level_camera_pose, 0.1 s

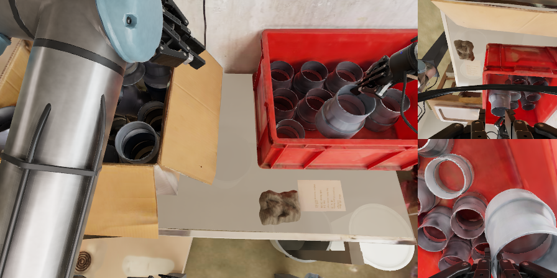R 400 583 406, -34 93 17, -44 0 -90, 9. L -28 344 316, 67 75 -4, -1 6 100, 29. Camera 890, -2 91 40, 100 2 0
R600646352466593517456500410009 L493586329567575496499506600029

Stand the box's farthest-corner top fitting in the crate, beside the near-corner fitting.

R600653352466593516456500410000 L493586329567575496499506600030
